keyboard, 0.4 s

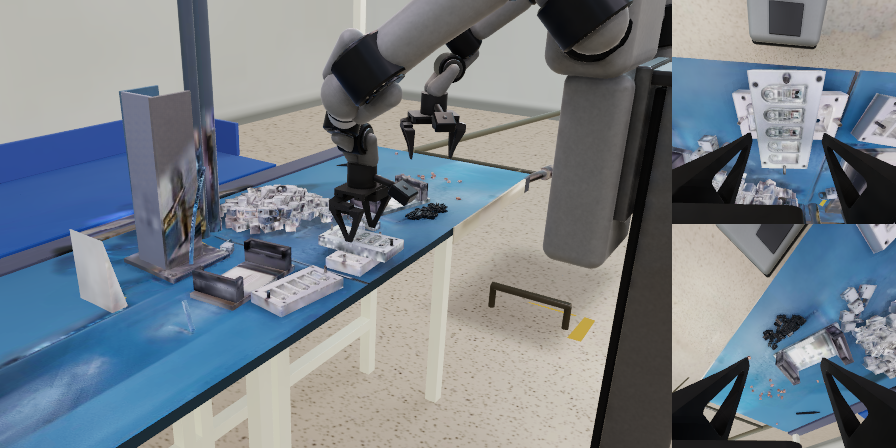R 213 387 1423, 0 100 0, -99 0 -11, 86. L 51 477 1194, 0 100 -1, -53 -1 -85, 87. Camera 537, 0 36 93, 100 -1 0

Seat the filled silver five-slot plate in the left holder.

L> f13
